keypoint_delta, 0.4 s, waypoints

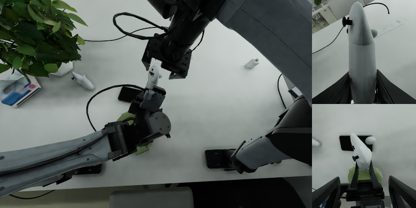R 18 311 208, -27 96 4, 93 27 -24, 72. L -20 415 179, 11 37 92, 92 30 -23, 36. Camera 552, 2 95 31, 100 -2 0

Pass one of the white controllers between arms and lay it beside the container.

R477579504504501497496498499 L500500500467488509534510492
